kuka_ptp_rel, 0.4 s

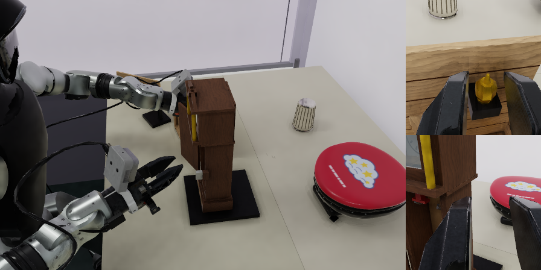R joints -3 -73 14 -42 63 -10 -17, 299 -112 244, 87 47 14, 47 -88 -1, 21. L joints -36 55 -28 -1 -69 17 25, 415 202 133, 95 -6 -29, -5 -100 6, 21. Camera 280 -577 679, 12 77 -63, 99 -16 -1

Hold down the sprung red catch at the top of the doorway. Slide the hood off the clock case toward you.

R: PTP_REL {A1 -22.27, A2 25.98, A3 19.55, A4 -0.67, A5 -16.10, A6 20.02, A7 -27.60}
R: GRIP(21.2)
L: PTP_REL {A1 5.12, A2 7.61, A3 5.54, A4 -11.32, A5 -6.98, A6 1.93, A7 4.23}
L: GRIP(19.7)
